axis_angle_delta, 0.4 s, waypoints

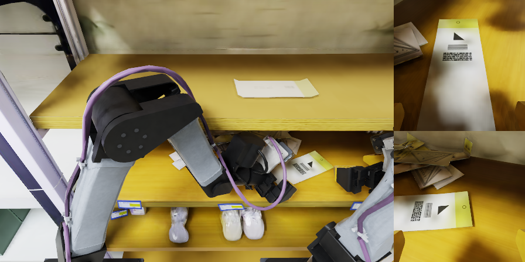R 233 -386 79, 85 32 -41, 34 -94 -1, 93. L 244 -209 31, 36 -82 -44, -92 -40 0, 92. Camera -155 6 526, 76 1 -65, 0 -100 -1

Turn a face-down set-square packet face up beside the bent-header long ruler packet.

right position: 0.0 0.0 0.0; rotation: 0.36 -0.92 0.12 0.1
left position: 1.1 -1.5 -0.9; rotation: 0.53 0.43 -0.73 1.3; gripper: 9.3
